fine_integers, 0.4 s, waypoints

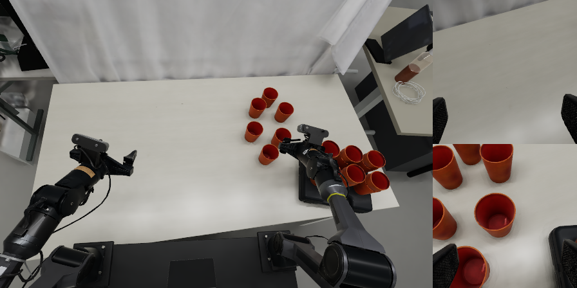R 321 -388 169, 65 -17 -74, -27 -96 -1, 89. L 283 202 241, 77 -27 -58, -34 -94 0, 98. Camera -1 2 865, 43 -13 -90, -7 -99 11
32131,-38752,16942,28223,-3952,10969,8906,28281,20171,24070,26248,-4558,13507,9825

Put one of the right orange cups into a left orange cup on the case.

36181,-37864,12586,28300,-3049,11481,8957,28311,20145,24113,26249,-4596,13542,9926
